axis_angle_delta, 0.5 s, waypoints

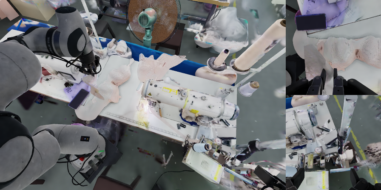R 349 -354 397, 48 2 -88, 2 -100 -1, 89. L 311 517 273, -9 -2 -100, 99 11 -9, 19. Camera 134 23 920, 34 26 -91, 61 -79 0

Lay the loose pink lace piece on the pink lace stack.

left position: 15.2 4.3 -11.6; rotation: -0.07 1.00 -0.04 8.6; gripper: 0.0
